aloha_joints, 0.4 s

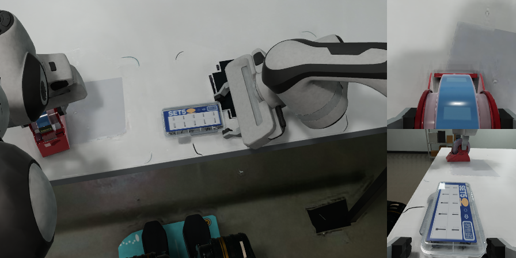R joints -39 70 49 -102 10 148 -65, 628 -88 21, 1 78 -62, 100 -1 0, 77. L joints 4 44 -2 -98 2 143 36, 669 283 60, 1 -1 -100, 19 -98 1, 64. Camera 122 71 905, 48 -9 -87, -18 -98 0
[0.077, 0.774, -0.034, -1.712, 0.030, 2.492, 0.626, 0.82, -0.685, 1.216, 0.859, -1.773, 0.166, 2.590, -1.138, 0.98]

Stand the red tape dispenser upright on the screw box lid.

[0.072, 0.701, -0.030, -1.744, 0.034, 2.444, 0.619, 0.76, -0.660, 1.220, 0.850, -1.759, 0.170, 2.619, -1.118, 1.00]
